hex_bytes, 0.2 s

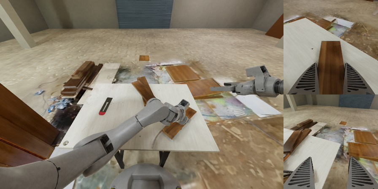R 477 396 515, -30 57 76, 93 0 37, 110. L 288 599 437, 53 71 46, 67 -2 -74, 84. Base. Camera 629, 0 67 75, 100 1 0

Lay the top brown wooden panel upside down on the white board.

80080080080080080010E7C97C4842825807810A2B800800800
